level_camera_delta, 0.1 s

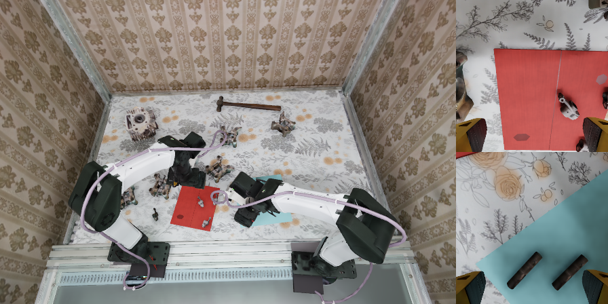R 43 887 312, -21 96 20, 47 -8 88, 74. L -166 865 393, 1 100 0, 99 -1 -14, 73. Camera 946, -2 85 52, 100 3 0

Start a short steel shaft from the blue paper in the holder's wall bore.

R517490474509554515499 L563512487498482501501
